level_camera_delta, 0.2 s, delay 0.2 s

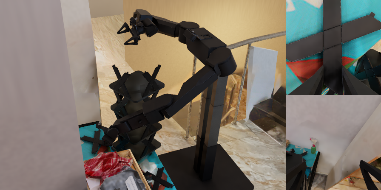R -118 804 1766, -88 32 -34, -43 -29 85, 99. L -217 1308 1418, -46 87 18, 35 -1 94, 30. Camera 1327, 0 56 83, 100 0 0

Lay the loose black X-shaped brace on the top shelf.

R500497500500500500500 L498493493500499502470
